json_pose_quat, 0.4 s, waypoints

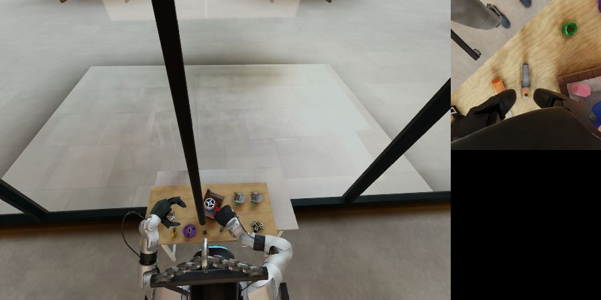R 291 -46 117, 2 -1 -100, 64 77 1, 23, tips -26 63 125, -26 93 122, -58 39 54. L 295 141 227, -4 -77 -64, 92 -28 28, 60, tips 17 42 128, 18 109 127, 46 35 50. Camera -75 -17 1056, 66 -4 -75, -5 -100 1
{"right": {"position": [0.291, -0.046, 0.117], "rotation": [0.012, 0.340, 0.940, 0.000], "gripper": 0.023, "thumb": [-0.026, 0.063, 0.125], "index": [-0.026, 0.093, 0.122], "middle": [-0.058, 0.039, 0.054]}, "left": {"position": [0.295, 0.141, 0.227], "rotation": [0.346, 0.761, 0.489, -0.250], "gripper": 0.060, "thumb": [0.017, 0.042, 0.128], "index": [0.018, 0.109, 0.127], "middle": [0.046, 0.035, 0.050]}}

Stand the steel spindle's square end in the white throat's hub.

{"right": {"position": [0.297, -0.052, 0.116], "rotation": [0.029, 0.344, 0.938, -0.014], "gripper": 0.021, "thumb": [-0.026, 0.064, 0.124]}, "left": {"position": [0.291, 0.148, 0.227], "rotation": [0.349, 0.762, 0.496, -0.229], "gripper": 0.066, "index": [0.017, 0.108, 0.127]}}
